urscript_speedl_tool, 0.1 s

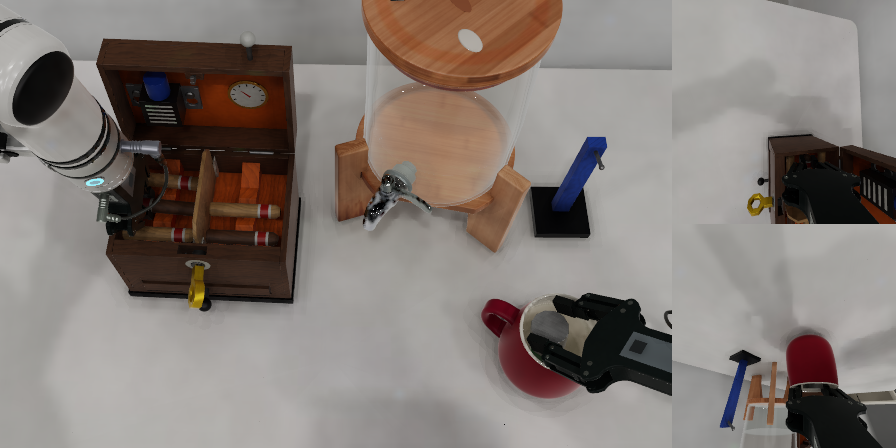R 206 677 225, -65 58 50, -61 0 -79, 40. L -192 665 349, 1 97 23, 5 -23 97, 14. Camera 768, 0 90 44, 100 0 0

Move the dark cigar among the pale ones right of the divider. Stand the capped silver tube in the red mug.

speedl(in_tool([-0.014, -0.005, -0.012, 0.00, 0.00, 0.00]), a=5) # right
rq_move(90) # right
speedl(in_tool([-0.002, 0.000, -0.105, 0.00, 0.00, 0.00]), a=5) # left
rq_move(219) # left
